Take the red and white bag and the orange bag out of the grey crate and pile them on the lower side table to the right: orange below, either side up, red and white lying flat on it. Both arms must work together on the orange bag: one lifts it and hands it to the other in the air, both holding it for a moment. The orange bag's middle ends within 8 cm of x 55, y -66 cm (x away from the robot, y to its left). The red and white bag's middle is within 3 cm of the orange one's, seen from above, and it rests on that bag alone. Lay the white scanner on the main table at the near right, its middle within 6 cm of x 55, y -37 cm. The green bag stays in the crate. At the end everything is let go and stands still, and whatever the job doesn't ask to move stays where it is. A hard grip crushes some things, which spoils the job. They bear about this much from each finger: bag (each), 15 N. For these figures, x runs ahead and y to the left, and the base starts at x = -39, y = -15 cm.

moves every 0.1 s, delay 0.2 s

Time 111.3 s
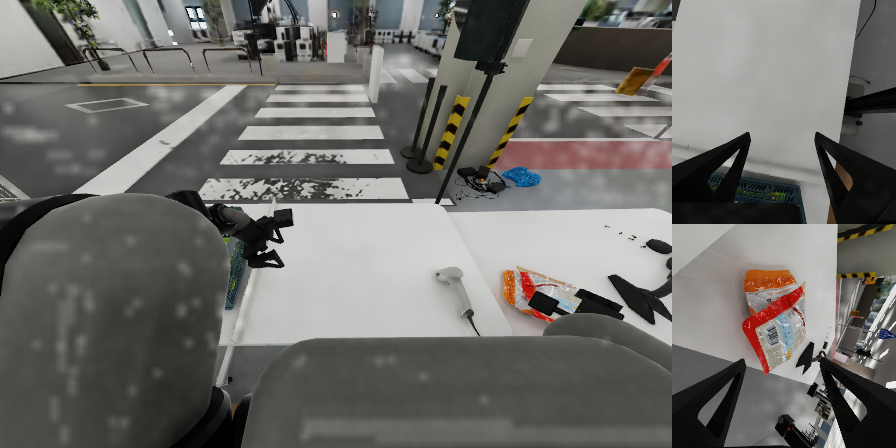C545 R653636308543568560539427556089e562613224 L465620338548587510519501402079e411533260

R495438508499492501500
R495460509500494500500e513499509
R497483507501496499500
R496498505
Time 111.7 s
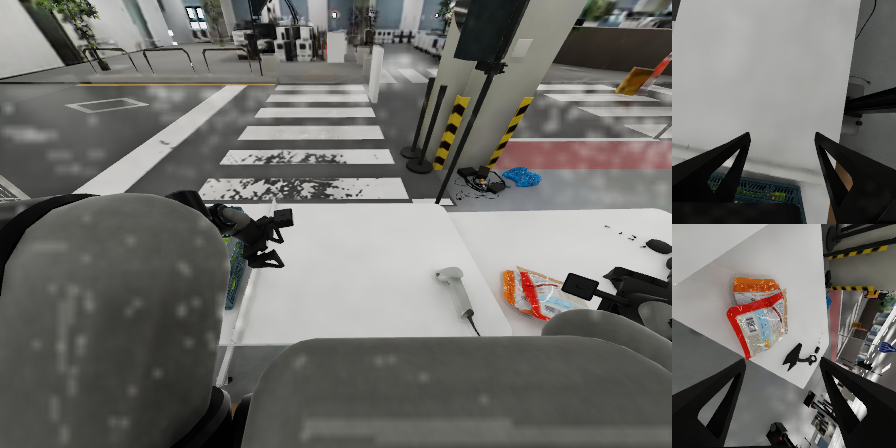C545 R652614309537570561534429561089e569611224 L465620338548587510519501402079e411533260

R498500501
R497498502
R497498502
R498499502
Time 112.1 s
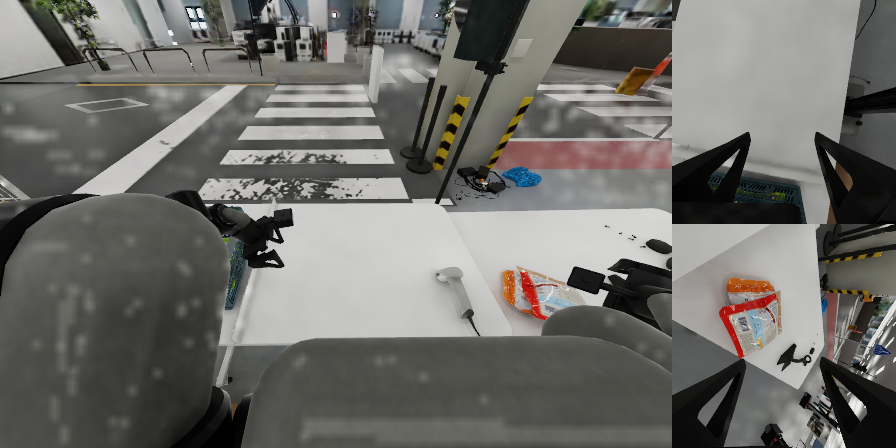C545 R652614310536570562534429561089e570611225 L465620338548587510519501402079e411533260

hold
hold
hold
hold
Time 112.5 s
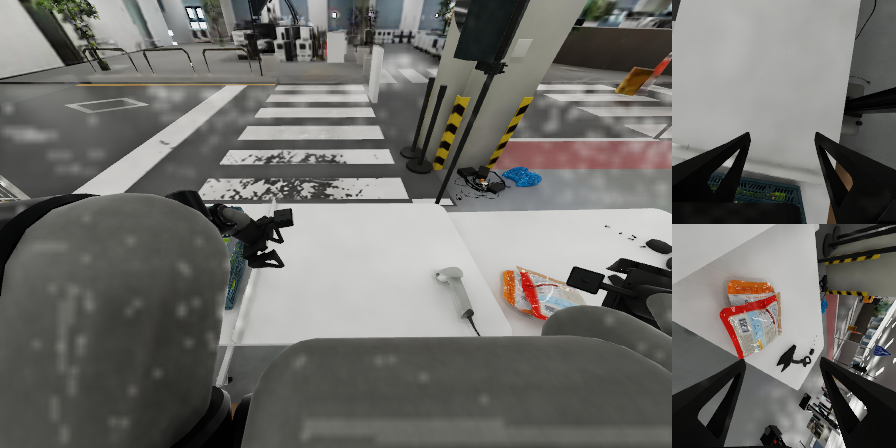C545 R652614310535570562534429561089e570611225 L465620338548587510519501402079e411533260

hold
hold
hold
hold
